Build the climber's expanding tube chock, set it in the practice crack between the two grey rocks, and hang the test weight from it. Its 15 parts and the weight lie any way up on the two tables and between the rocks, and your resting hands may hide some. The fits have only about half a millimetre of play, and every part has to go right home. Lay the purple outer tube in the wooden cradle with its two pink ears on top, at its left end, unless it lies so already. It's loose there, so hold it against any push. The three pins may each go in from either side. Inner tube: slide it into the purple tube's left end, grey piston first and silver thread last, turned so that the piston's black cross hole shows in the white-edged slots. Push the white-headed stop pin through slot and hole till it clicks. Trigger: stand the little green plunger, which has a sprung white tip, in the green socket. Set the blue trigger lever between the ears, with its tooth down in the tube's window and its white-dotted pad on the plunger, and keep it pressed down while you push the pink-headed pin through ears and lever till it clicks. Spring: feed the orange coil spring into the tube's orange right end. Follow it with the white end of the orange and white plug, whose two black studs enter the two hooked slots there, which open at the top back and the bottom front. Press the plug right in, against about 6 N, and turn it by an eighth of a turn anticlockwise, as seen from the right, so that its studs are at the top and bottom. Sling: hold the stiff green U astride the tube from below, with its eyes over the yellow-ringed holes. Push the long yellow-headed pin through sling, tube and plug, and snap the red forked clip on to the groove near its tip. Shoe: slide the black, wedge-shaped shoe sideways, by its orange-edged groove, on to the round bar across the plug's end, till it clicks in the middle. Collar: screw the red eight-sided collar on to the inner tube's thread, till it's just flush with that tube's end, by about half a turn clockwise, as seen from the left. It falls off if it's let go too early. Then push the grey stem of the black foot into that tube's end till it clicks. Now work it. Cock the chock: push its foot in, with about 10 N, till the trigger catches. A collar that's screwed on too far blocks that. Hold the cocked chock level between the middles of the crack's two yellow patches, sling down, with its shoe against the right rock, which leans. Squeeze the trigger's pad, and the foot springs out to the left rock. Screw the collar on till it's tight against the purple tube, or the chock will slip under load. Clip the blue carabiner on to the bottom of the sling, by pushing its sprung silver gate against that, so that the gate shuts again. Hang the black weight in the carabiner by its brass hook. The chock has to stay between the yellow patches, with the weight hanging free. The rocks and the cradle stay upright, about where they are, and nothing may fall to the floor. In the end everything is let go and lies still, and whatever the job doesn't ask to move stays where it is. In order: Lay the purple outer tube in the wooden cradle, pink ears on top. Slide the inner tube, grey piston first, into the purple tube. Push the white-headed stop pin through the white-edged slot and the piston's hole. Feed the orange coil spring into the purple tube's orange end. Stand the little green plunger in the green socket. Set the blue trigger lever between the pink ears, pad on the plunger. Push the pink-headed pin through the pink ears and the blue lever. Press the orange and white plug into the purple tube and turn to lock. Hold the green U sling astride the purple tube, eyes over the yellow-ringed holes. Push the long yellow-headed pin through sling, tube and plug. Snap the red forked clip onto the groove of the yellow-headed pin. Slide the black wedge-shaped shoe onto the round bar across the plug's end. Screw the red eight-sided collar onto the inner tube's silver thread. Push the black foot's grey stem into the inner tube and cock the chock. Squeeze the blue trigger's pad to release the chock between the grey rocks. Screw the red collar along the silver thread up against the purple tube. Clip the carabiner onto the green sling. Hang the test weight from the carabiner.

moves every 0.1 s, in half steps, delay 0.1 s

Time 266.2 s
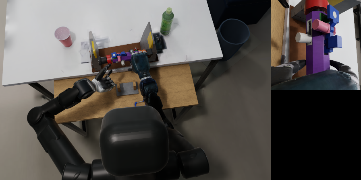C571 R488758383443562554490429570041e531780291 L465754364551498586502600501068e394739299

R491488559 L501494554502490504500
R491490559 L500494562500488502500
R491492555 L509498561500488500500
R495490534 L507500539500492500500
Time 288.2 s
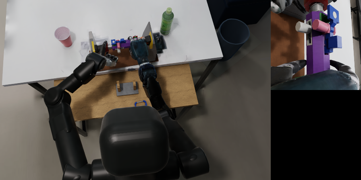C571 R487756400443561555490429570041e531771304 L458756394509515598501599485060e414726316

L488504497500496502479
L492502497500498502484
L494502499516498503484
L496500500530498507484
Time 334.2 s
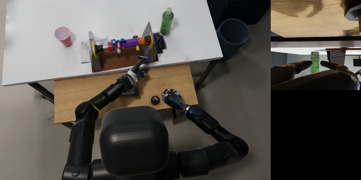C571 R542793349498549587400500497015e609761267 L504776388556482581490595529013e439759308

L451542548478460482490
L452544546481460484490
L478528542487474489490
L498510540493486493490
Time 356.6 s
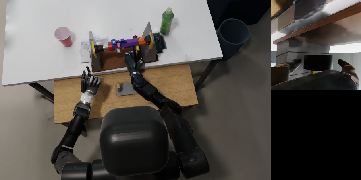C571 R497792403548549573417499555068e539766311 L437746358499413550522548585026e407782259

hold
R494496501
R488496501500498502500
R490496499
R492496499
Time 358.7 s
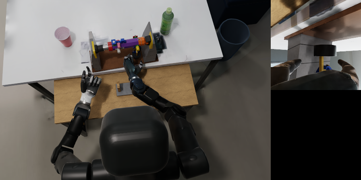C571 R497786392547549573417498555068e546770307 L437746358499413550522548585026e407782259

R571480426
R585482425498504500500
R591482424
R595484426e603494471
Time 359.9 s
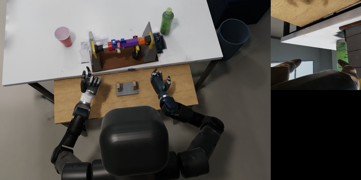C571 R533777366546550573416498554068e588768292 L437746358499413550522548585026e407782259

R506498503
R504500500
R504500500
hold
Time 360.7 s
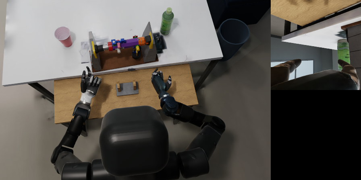C571 R534777366547549573416499554068e589768292 L437746358499413550522548585026e407782259

hold
hold
hold
hold
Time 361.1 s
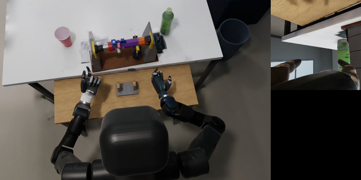C571 R534777366547549573416499554068e589768292 L437746358499413550522548585026e407782259

hold
hold
hold
hold
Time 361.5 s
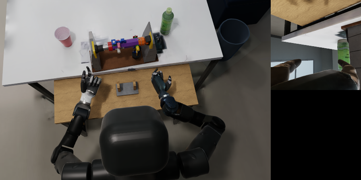C571 R534777366547549573416499554068e589768292 L437746358499413550522548585026e407782259

hold
hold
hold
hold
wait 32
done
